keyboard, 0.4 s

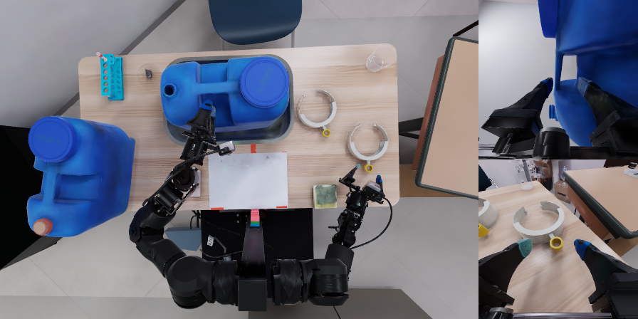R 408 1156 -71, 44 38 82, 88 0 -47, 73. L -111 822 118, 31 9 95, 1 99 -10, 43. Camera 1214, -4 100 -3, 100 4 0

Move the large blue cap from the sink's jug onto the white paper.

R> a22 r41 w19 q9 j1 L> a3 r12 s29 k5 e2 l5 x1
